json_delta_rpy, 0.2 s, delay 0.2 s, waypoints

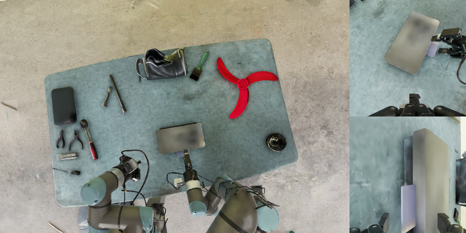R 326 25 45, 81 1 -59, 59 0 81, 72. L 336 257 250, 16 -34 -93, -90 -43 0, 0. Camera 390 76 1233, 13 -2 -99, -17 -99 0

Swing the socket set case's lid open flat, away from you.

{"right": {"position": {"x": -3.6, "y": -25.6, "z": 1.7}, "rotation": {"roll": -0.1, "pitch": -0.5, "yaw": 0.0}}, "left": {"position": {"x": 0.1, "y": -0.1, "z": 0.4}, "rotation": {"roll": 0.4, "pitch": -0.2, "yaw": -0.5}}}
